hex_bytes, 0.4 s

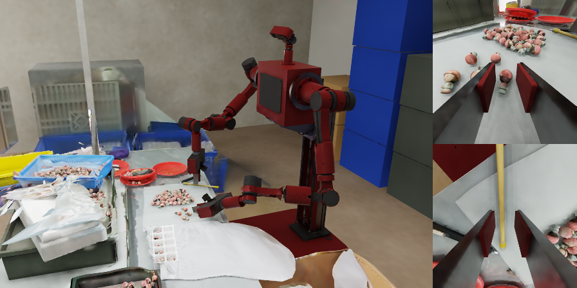R -98 832 1744, 0 100 1, -24 0 -97, 25. L -83 840 1483, -74 42 52, 58 0 82, 25. Camera 868, 0 34 94, 100 0 0

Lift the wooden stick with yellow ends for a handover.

7DF7D58CD800800800BD59807FE6858027FE80BBE5
